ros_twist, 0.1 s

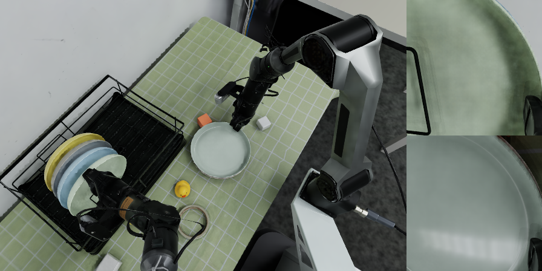R 278 -384 36, 3 32 -95, -6 -95 -32, 4. L 469 -12 198, 96 -1 -28, 28 -7 96, 3. Camera 179 -13 773, 21 -35 -91, -84 -55 2

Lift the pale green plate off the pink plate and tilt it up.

right_twist: {linear: {x: 0.000, y: 0.000, z: 0.000}, angular: {x: 0.00, y: 0.00, z: 0.00}}
right_gripper: {position: 0.000}
left_twist: {linear: {x: 0.000, y: 0.000, z: 0.000}, angular: {x: 0.00, y: 0.00, z: 0.00}}
left_gripper: {position: 0.000}
